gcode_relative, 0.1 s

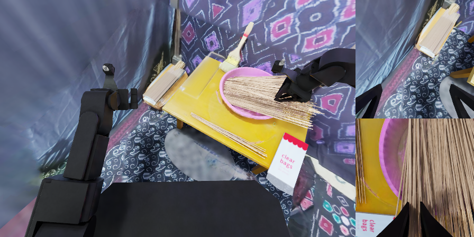R 548 -329 369, 14 24 -96, 86 -51 -1, 14. L 579 225 342, 66 0 -75, -1 -100 0, 99. Base. Camera 218 26 805, 50 -1 -86, -2 -100 0

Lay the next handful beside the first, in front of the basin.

T1 G91 G1 X0.0 Y0.0 Z0.0 A0.0 B0.0 C0.0 S10.1
T2 G91 G1 X0.0 Y0.0 Z0.0 A0.0 B0.0 C0.0 S100.0
